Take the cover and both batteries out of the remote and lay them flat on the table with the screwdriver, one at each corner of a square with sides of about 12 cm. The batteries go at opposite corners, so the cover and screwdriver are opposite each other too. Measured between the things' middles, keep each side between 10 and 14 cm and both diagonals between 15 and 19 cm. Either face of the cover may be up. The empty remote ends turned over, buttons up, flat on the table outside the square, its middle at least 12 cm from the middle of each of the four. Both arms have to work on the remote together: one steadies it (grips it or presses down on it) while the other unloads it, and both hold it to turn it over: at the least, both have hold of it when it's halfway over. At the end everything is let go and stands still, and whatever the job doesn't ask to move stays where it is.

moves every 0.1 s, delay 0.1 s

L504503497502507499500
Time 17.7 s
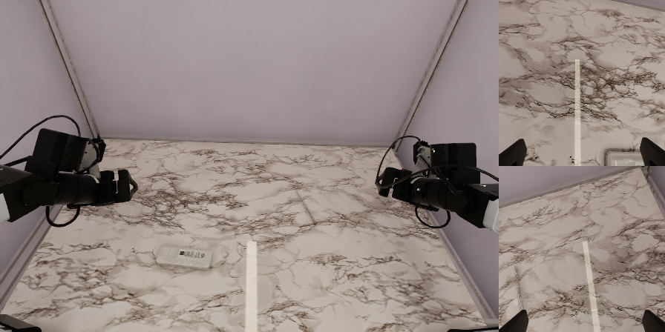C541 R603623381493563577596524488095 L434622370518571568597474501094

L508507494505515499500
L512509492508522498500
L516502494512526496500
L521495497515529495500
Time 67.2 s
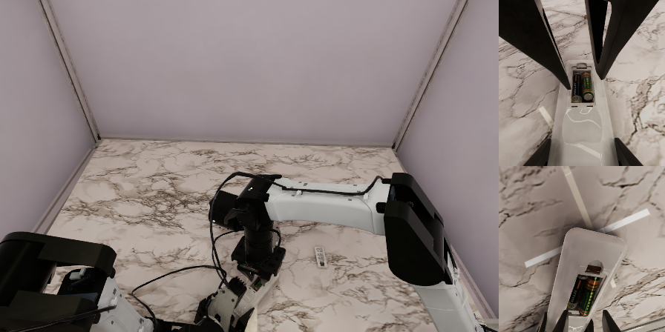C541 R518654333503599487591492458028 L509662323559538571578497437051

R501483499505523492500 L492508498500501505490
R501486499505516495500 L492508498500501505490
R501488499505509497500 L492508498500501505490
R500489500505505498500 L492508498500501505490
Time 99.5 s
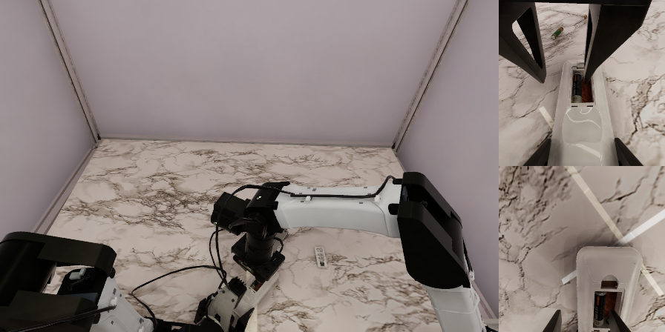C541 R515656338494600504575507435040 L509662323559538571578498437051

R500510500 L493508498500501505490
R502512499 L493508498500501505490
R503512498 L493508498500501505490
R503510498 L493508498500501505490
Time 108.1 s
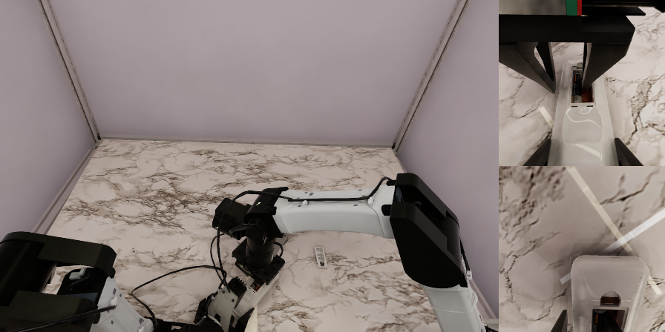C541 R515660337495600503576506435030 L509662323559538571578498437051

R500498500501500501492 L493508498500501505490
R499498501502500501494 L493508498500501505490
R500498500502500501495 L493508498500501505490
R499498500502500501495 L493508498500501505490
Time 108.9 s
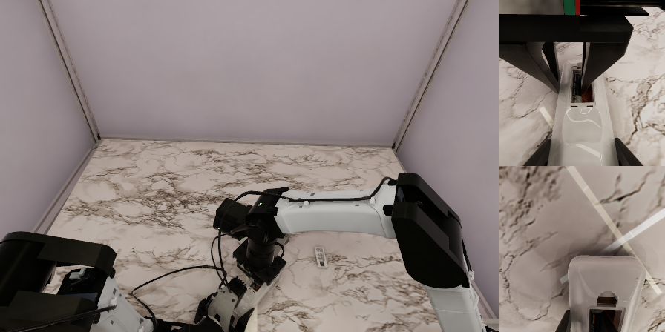C541 R516660337495600502576505435024 L509662323559538571578498437051

R498497501493500492500 L493508498500501505490
R499496501492500491500 L493508498500501505490
R499496500492501492500 L493508498500501505490
R499496500492501492500 L493508498500501505490
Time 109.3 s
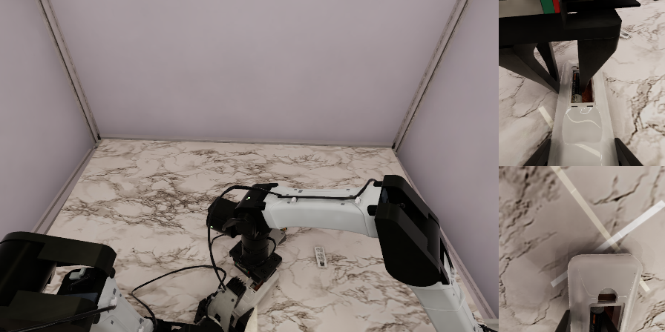C541 R516660337503600498576497435025 L509662323559538571578497438051

R499497500494501495500 L493508498501501505490
R499497500496501497500 L493508498501501506490
R499497501497501499500 L493508498501501506490
R497497501 L493508498501501506490
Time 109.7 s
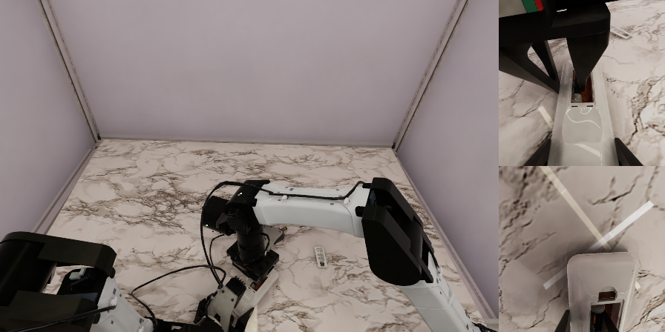C541 R516660337509599494576489436025 L509662323559538571578497438051

R497497501 L493508498501501506490
R498498501 L493508498501501506490
R498498502 L493508498501501506490
R498498502 L493508498501501506490
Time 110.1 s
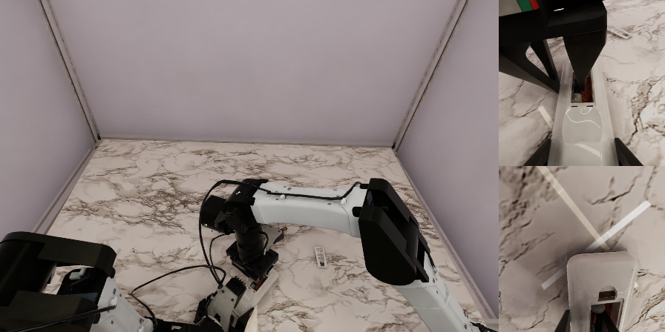C541 R516660337510599492576487436026 L509662323559538571578497438051

R498498502 L493508498501501506490
R498498502 L493508498501501506490
R498498502 L493508498501501506490
R498498502 L493508498501501506490
R498498502 L493508498501501506490
R498498502499500499500 L493508498501501506490
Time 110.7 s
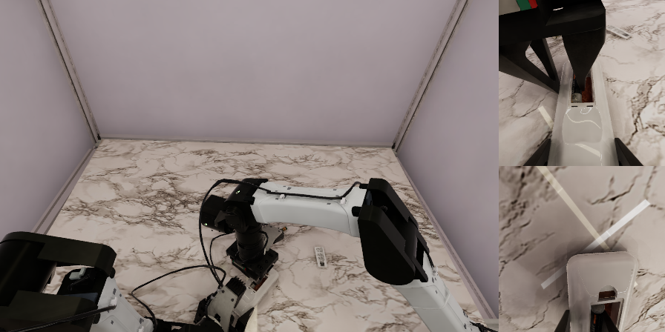C541 R516660337510599491575487436026 L509662323559538571578497438051

R498498502498500497500 L493508498501501505490
R498497501496500495500 L493508498501501505490
R501497500495500493500 L494508497500502505490
R502498499496501495500 L496508496500502505490
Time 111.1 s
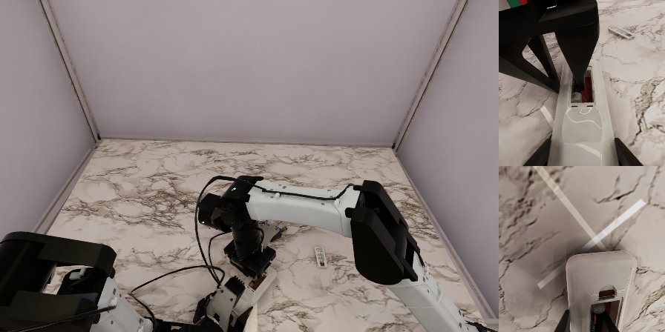C541 R515659337513598488576482437026 L509662324557538573579498439051

R503498498498501496500 L496508496500503505490
R503498498499502498506 L496508496500503505490
R502499499 L497508496500503505490
R502499499 L496508496500503505490
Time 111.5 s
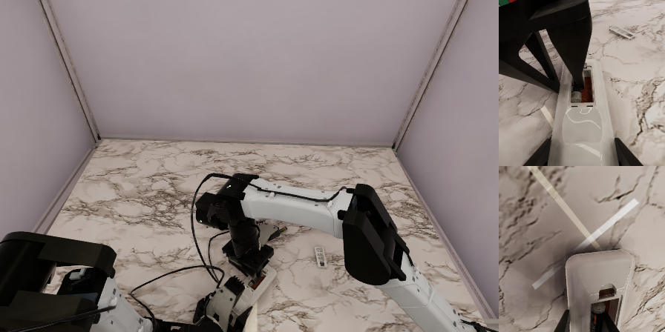C541 R515659338516598485575479438026 L508662324557538573579497439051

R502499499 L497508496500503505490
R502499499 L496508496500503505490
R502499499 L497508496500503505490
R501499499 L497508496500503505490
L496508496500503505490
L497508496500503505490
L497508496500503505490
L497508496500503505490
R501499499501501500514 L496508496500503505490
R501499499501501500510 L497508496499503505490
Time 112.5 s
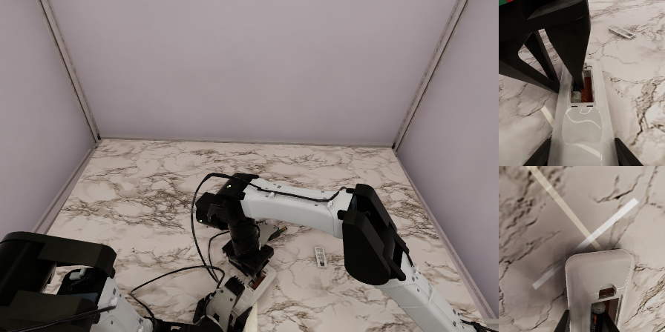C541 R515659338516598485574478437027 L508662324557538573579498439051

R501499499500499500507 L496508496499503505490
R501499499500497500500 L497508496499503505490
R501499499500496500500 L496508496499503505490
R501499499500496500500 L497508496499503505490
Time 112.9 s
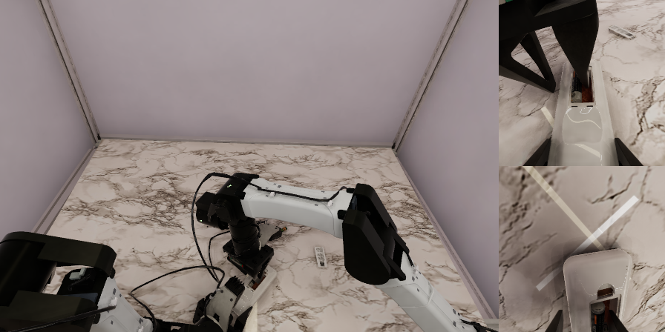C541 R515659338516598485572478434037 L508662324557538573579498439051

R501499499500496500500 L496508496499503505490
R501500499500496500500 L496508496499503505490
L496508496499503505490
L496508496499503505490
L497508496499503505490
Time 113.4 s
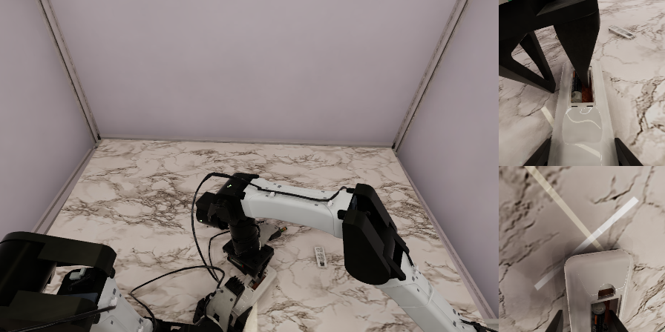C541 R515659338516598485573478436037 L508662324557538573579498439051

L496508496499503505490
L496508496499503505490
L497508496499503505490
L496508496499503505490
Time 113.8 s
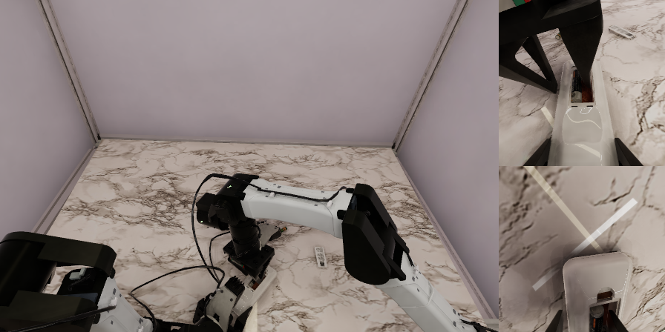C541 R515659338516598485574478437037 L508662324557538573579498439051

L496508496499503505490
L497508496499503505490
L497508496499503505490
L496508496499503505490
R500495499 L496508496499503505490
R500490499 L497508496499503505490
R500485499500497501500 L497508496499503505490
R500479499500493501500 L497508496499503505490
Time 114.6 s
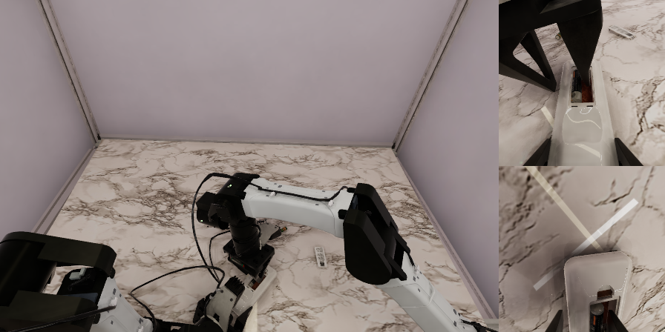C541 R515659338516598486574478437037 L508662324557538573579498439051

R499479499500485503500 L497508496499503505490
R499481499500479504500 L496508496499503505490
R500486498500474504500 L496508496499503505490
R500490497500472503500 L496508496499503505490
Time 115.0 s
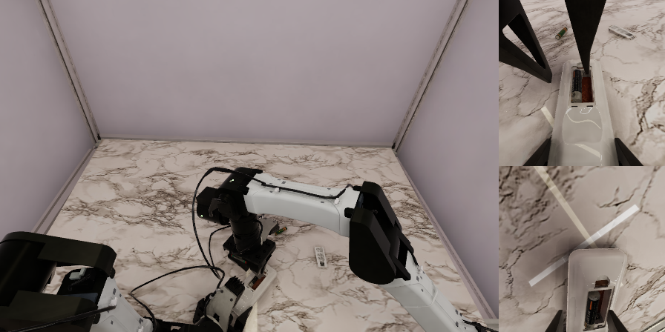C541 R515654339514598488582481445037 L508662324557538573579498439051

R500495495500470503504 L496508496499503505490
R498499495500470503500 L497508496499503505490
R497499496500469504505 L496508496499503505490
R495498498500469505500 L497508496499503505490
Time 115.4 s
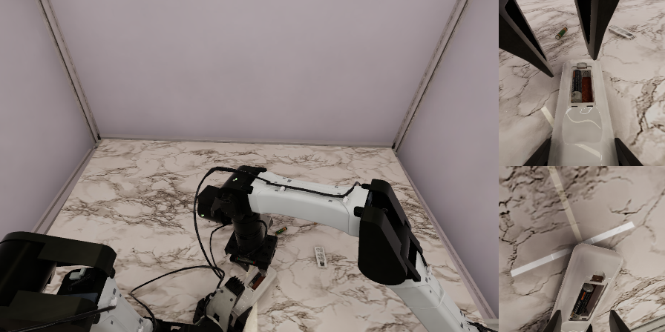C541 R517652338515598491593483468040 L508662324557538573579498439051

R495497499501469506500 L496508496499503505490
R495497499501469506500 L496508496499503505490
R494497499501469506500 L496508496499503505490
R492497499501469506500 L497508496499503505490
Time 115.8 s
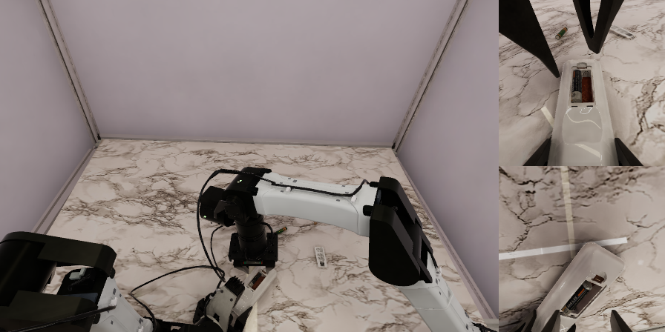C541 R517651338512599494599487494042 L508662324557538573579498439051

R492499499501469506505 L496508496499503505490
R493499498501469506505 L496508496499503505490
R493499498501469506505 L496508496499503505490
R492498499501469507500 L496508496499503505490
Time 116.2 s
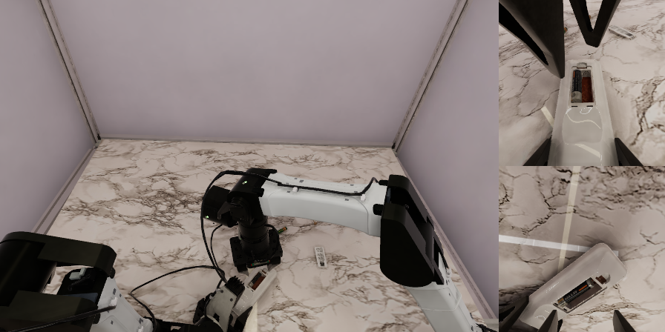C541 R518650338510599496597491521046 L508662324557538573579498439051

R491498500501469507500 L497508496499503505490
R491499499501469507500 L497508496499503505490
R490500499501469507500 L496508496499503505490
R490501499501469507500 L496508496499503505490
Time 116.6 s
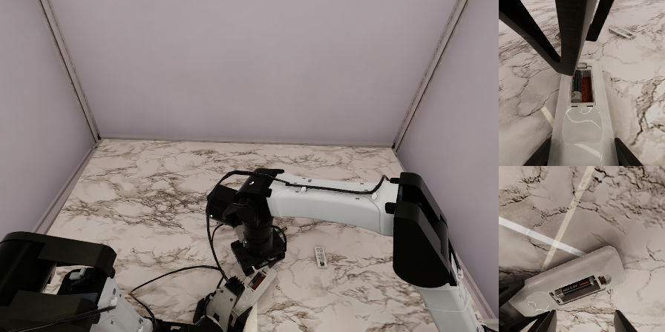C541 R518650338506600498588496546048 L508662324557538573579498439051

R490501499501469507505 L497508496499503505490
R490501499500469507505 L496508496499503505490
R490504499500476506500 L497508496499503505490
R489507498500484505500 L496508496499503505490
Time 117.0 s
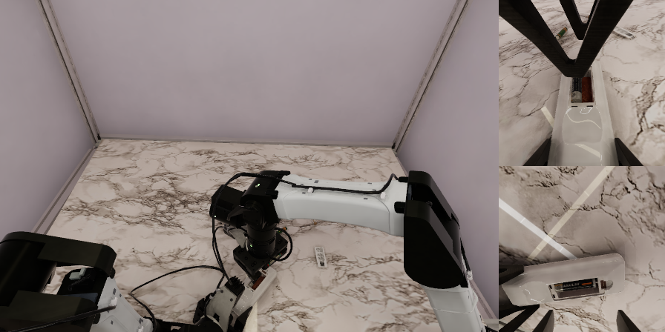C541 R518650338503600499573499568052 L508662324557538573579498439051

R490510498499490505500 L496508496499503505490
R490511498499494504500 L496508496499503505490
R490510498499496504500 L496508496499503505490
R490508498499497504500 L496508496499503505490
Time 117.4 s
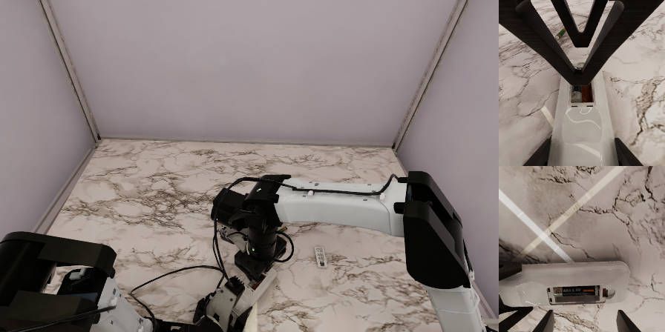C541 R518652338502600500566499575052 L508662324557538573579498439051

R490507497499497504500 L497508496499503505490
R491505497498498503500 L496508496499503505490
R491503497498498503500 L497508496499503505490
R491503497498498503500 L496508496499503505490
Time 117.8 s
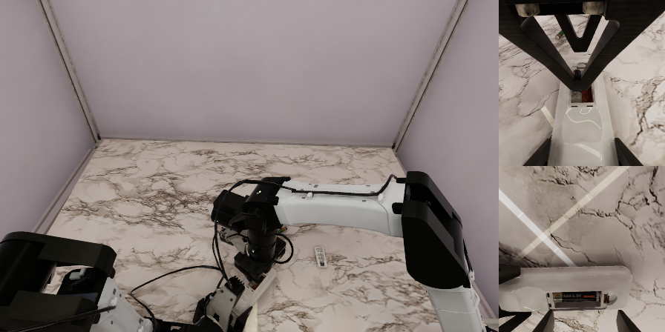C541 R518653338501600500565499576052 L508662324557538573579498439051

R491503497498499503500 L496508496499503505490
R492503498499499503500 L496508496499503505490
R493503498 L496508496499503505490
R495503498 L497508496499503505490
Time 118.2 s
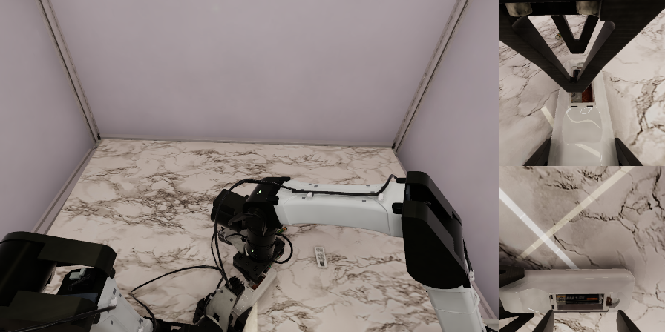C541 R517653338499600500565501576052 L508662324557538573579498439051

R497503498 L497508496499503505490
R499503499 L496508496499503505490
R500502500 L496508496499503505490
R501503500 L497508496499503505490
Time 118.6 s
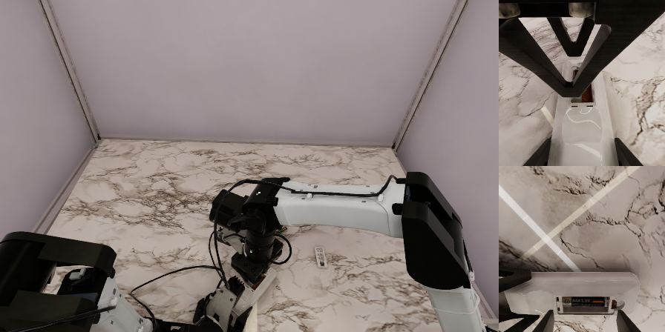C541 R516653338498600499564502577052 L508662324557538573579498439051

R501502500 L496508496499503505490
R501502500 L496508496499503505490
R501502500 L496508496499503505490
R501502500 L497508496499503505490
R501502500 L496508496499503505490
R501502500 L496508496499503505490
R501502500 L496508496499503505490
L497508496499503505490
L496508496499503505490
L497508496499503505490
L496508496499503505490
L496508496499503505490
R502504499 L496508496499503505490
R504509498 L496508496499503505490
R504512497 L496508496499503505490
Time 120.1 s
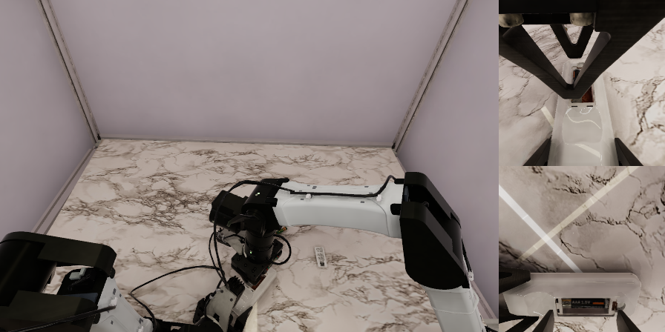C541 R516654338498600499564502577052 L508662324557538573579498439051

R504513497500500499500 L496508496499503505490
R501510499 L496508496499503505490
R500509500 L496508496499503505490
R501509499 L497508496499503505490
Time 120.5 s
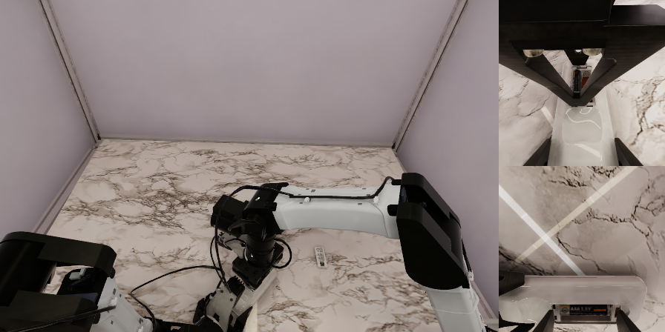C541 R517656337498600499564502577052 L508662324557538573579498439051

R502508498 L496508496499503505490
R502506499499500499495 L496508496499503505490
R502506499499500499495 L496508496499503505490
R502506499499500499490 L496508496499503505490
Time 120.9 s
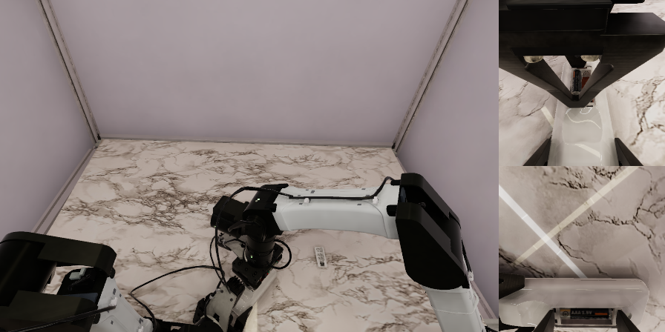C541 R516657337498600499564502577049 L508662324557538573579498439051

R503506499500500499490 L496508496499503505490
R503506500500500499490 L496508496499503505490
R503505500500500499490 L497508496499503505490
R502505499500500499490 L497508496499503505490
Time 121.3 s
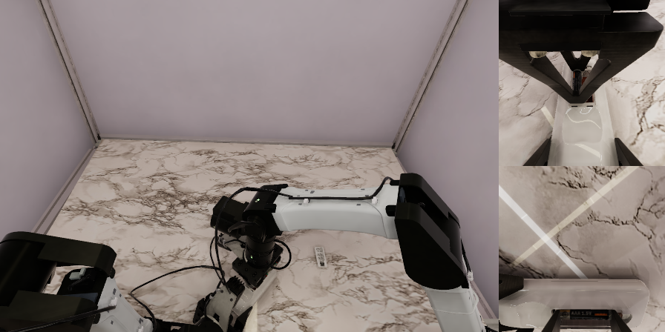C541 R516657337498600499564502577041 L508662324557538573579498439051

R502505499499500499491 L497508496499503505490
R502505499499500499495 L497508496500503505490
R502504499499500499495 L496508496500503505490
R502504499499500499495 L496508496500503505490
